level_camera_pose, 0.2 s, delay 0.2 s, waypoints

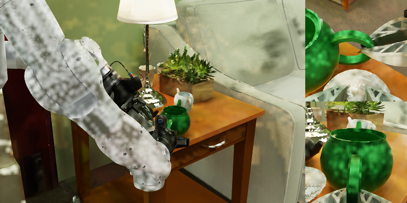R 48 534 1030, 20 19 96, 98 -1 -20, 12. L -12 511 1070, 71 67 -20, -27 1 -96, 17. Camera 576, 0 38 92, 100 0 0
R512634508520519596598499480012 L497628517571567480473501404017

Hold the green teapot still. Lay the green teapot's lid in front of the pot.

R512633508519519596598499481000 L498637518571567480473500404000
